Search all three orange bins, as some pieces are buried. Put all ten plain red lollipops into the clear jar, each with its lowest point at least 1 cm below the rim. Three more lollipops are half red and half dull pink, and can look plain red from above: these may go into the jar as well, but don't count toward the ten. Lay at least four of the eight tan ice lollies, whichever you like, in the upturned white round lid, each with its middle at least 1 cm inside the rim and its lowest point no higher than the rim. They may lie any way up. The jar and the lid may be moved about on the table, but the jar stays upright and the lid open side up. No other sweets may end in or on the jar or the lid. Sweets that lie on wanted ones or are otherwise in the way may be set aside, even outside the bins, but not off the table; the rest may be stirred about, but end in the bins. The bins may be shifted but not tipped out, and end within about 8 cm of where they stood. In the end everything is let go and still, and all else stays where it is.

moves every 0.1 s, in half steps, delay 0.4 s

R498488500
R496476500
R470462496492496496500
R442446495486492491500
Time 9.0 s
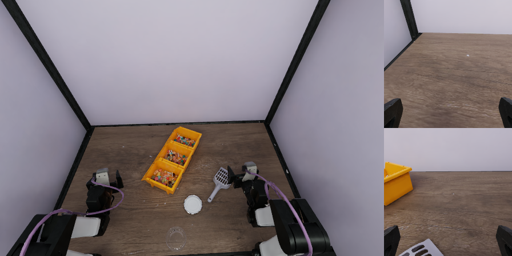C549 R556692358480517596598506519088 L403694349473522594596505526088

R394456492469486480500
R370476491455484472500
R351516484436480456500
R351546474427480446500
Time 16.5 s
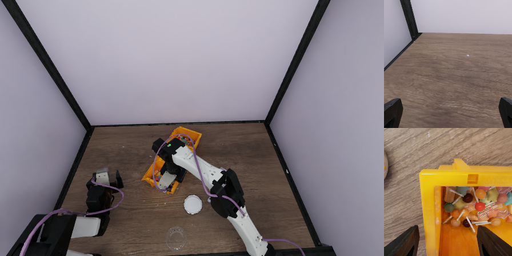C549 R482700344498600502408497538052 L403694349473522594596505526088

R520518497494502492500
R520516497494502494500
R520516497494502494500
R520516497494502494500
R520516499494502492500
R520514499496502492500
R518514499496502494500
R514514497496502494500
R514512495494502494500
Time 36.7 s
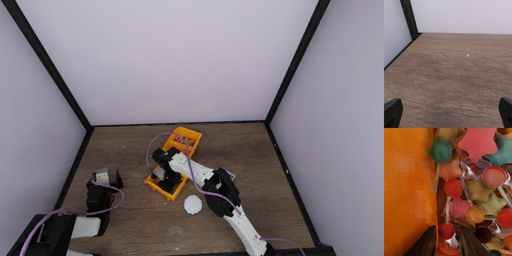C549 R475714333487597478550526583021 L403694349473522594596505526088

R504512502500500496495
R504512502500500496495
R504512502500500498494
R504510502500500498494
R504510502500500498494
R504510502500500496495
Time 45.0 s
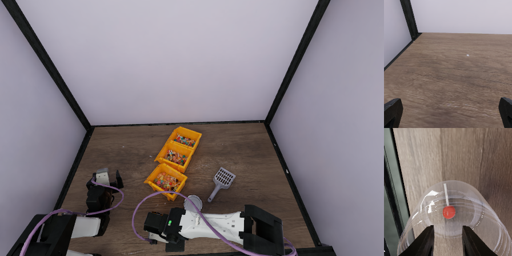C549 R486709284495600501498499600025 L403694349473522594596505526088

R502510506
R502510506
R502506504
hold
hold
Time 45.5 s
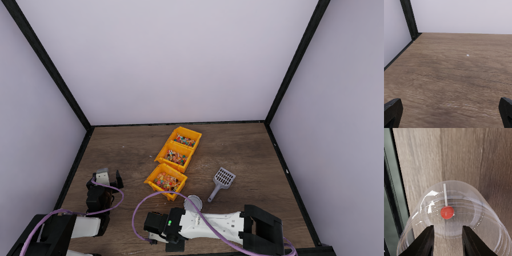C549 R486710284495600501498499600025 L403694349473522594596505526088

R500486502
R500474502
R500438502
R500404502
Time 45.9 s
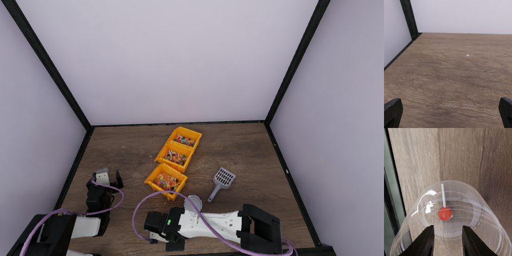C549 R486710284496600501497499600025 L403694349473522594596505526088

R494378504
R500368502
R505390520500508504495
R508414540496516504495
R502446582490528507494
R488464614485536513495
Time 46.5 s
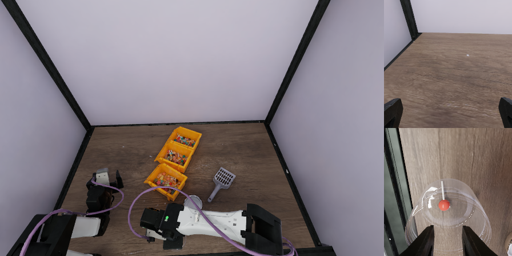C549 R484699285495600501497499600025 L403694349473522594596505526088

R472480639481540517500
R462492646477540519500
R454492648475536521500
R450488645475532523500
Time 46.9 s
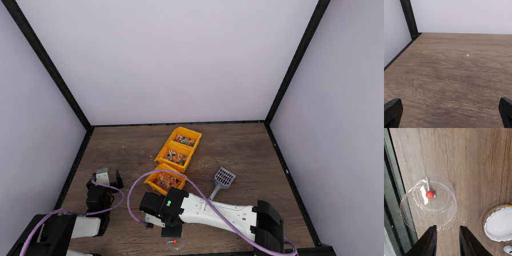C549 R484689297491600502511499599018 L403694349473522594596505526088

R453484630475526523500
R460484612475522521500
R472490569477512517500
R478494533479506511500
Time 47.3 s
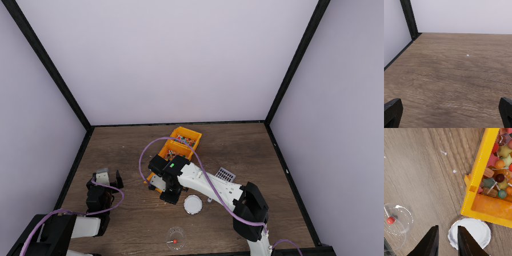C549 R478691325484599497534509594016 L403694349473522594596505526088

R484512493482500505500
R479522477486498503500
R476544469488498503500
R472562468490498503500
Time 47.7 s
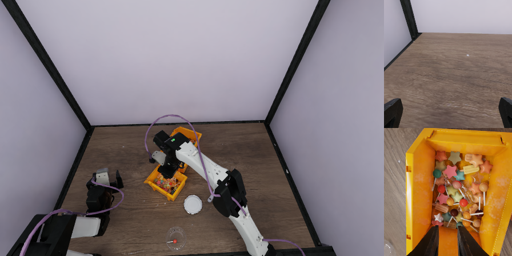C549 R473692345475597493544518588016 L403694349473522594596505526088

R464566470492498504500
R455554478496500508500
R455534486499502510500
R463530488498502508500
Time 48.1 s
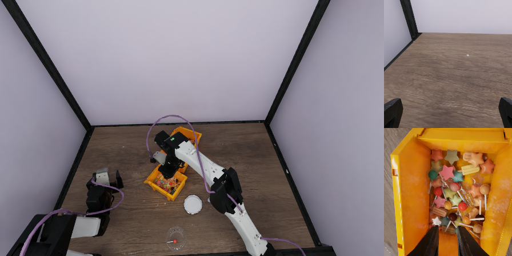C549 R474700343478597487544522587016 L403694349473522594596505526088

R473520488496502506500
R477510489496502506500
R481502487496502506500
R483498487496502506500
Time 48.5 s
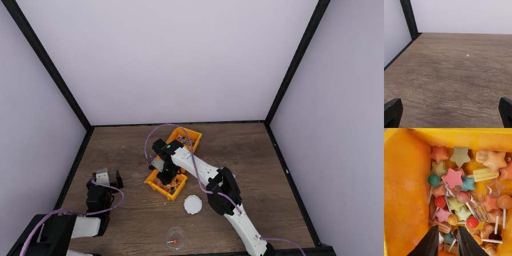C549 R470707341478597487543522588016 L403694349473522594596505526088

R483498485494502506500
R485496483494502506500
R485496483494502504500
R485496483494502504500
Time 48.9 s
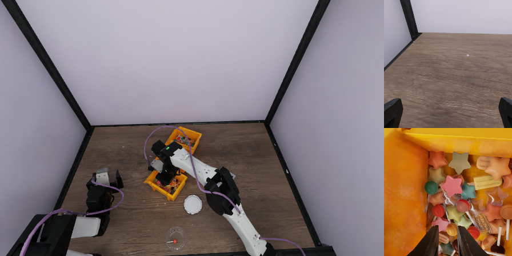C549 R469709342477597488543521588016 L403694349473522594596505526088

R485496483494502504500
R485496483494502504500
R485496483494502504500
R487496485494500504500
R491496489
R494496496
R498494500
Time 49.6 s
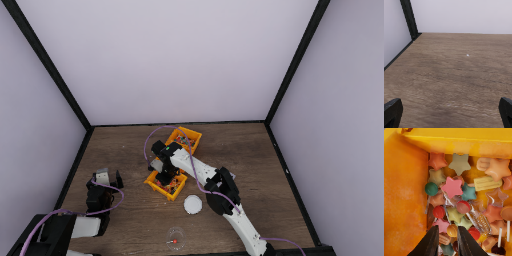C549 R469709341477596487544522587016 L403694349473522594596505526088

R498492500
R498492500
R498492500
R498492500
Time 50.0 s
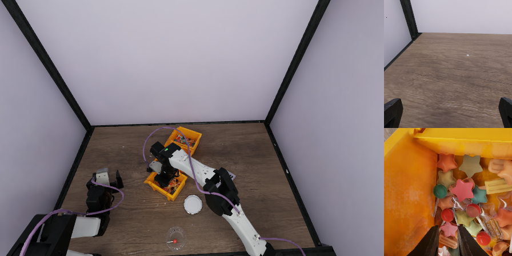C549 R468709340476596485543524587016 L403694349473522594596505526088

R498492500
R498492502
R498492502
R500492502
R500494500
R500494500
R500496500
R498500500500502500500
R494504498498504500500
R492510498498506498500
R490514495498506498500
R490512497
R492504502
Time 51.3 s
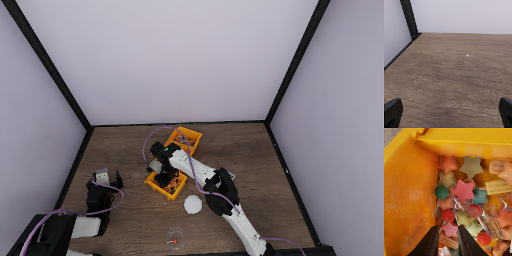C549 R467709340476596485544525586016 L403694349473522594596505526088

R494498506
R496498508
R496498508
R496498508
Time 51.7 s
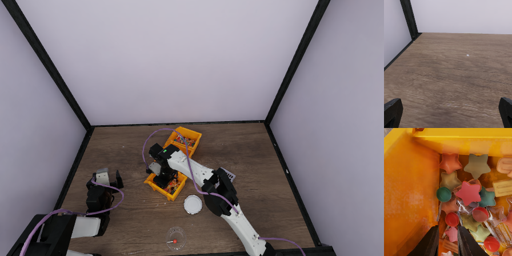C549 R467711338477596483546526585016 L403694349473522594596505526088

R496498508
R496498508
R496498508
R498498506
R498498506
R500498504
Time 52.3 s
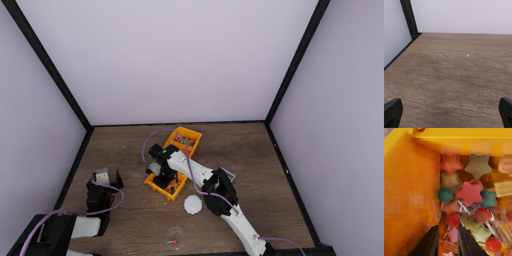C549 R467711338477596484547526585016 L403694349473522594596505526088

R500498504
R500498504
R500498504
R500498504
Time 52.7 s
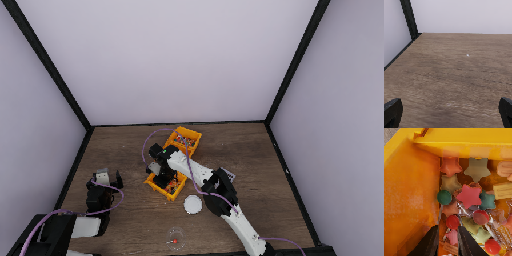C549 R466711339476596484546525585016 L403694349473522594596505526088

R500498504
R500498504
R500498504
R500498504
R500498504
R500498504
R500498504
R500498504
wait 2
R502510502
R502518500
R504526500
R504532500
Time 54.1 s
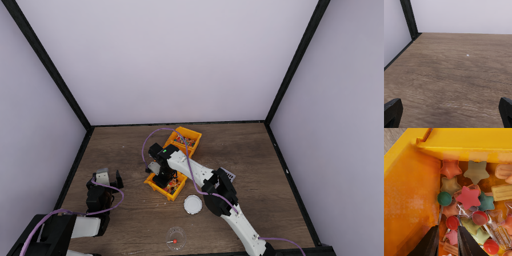C549 R466711339476596485546525585016 L403694349473522594596505526088

R510538495496500494500
R512538495496500492500
R514536493495500490505
R516534493495500490505
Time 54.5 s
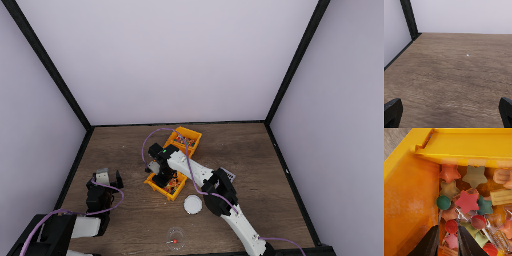C549 R465712340475596486546525585016 L403694349473522594596505526088

R514526495497500490500
R514524495497500490500
R516524495497500490500
R516524495499500490500
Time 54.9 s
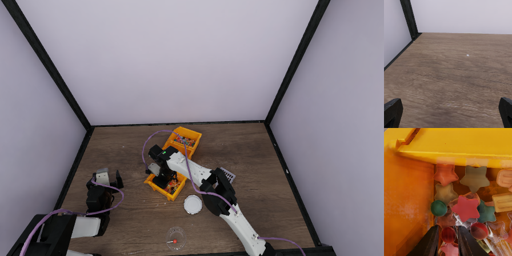C549 R465715339475596484546526585020 L403694349473522594596505526088

R516524493498500492500
R516524493498500492500
R516524493498500492500
R516524493499500490500
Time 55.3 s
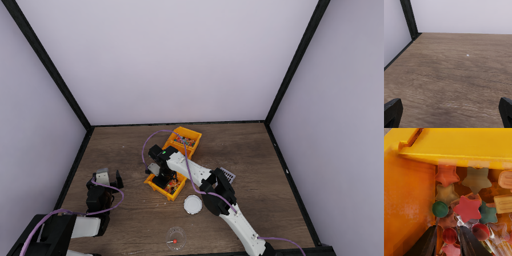C549 R465715339475596484546526585020 L403694349473522594596505526088

R523524491499500490500
R527524487498500492500
R527524487496500492500
R523514489498500492500
R523514489497500490495
R523514487497500490495
R523514489497500490494
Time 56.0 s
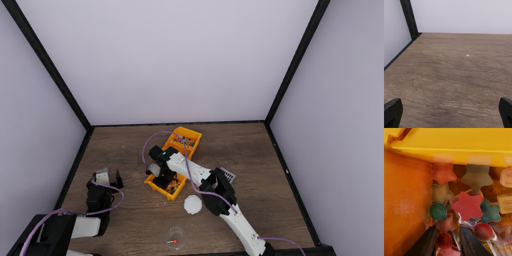C549 R465716339475596485546526585020 L403694349473522594596505526088

R523514487494500492494
R523514487494500492495
R523514487497500490495
R523514487497500490495
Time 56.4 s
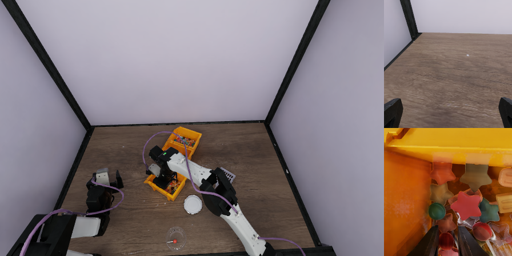C549 R465716339475596485546525585016 L403694349473522594596505526088

R523514487497500490495
R523514487497500490507
R523516489497500490500
R523516489497500490500
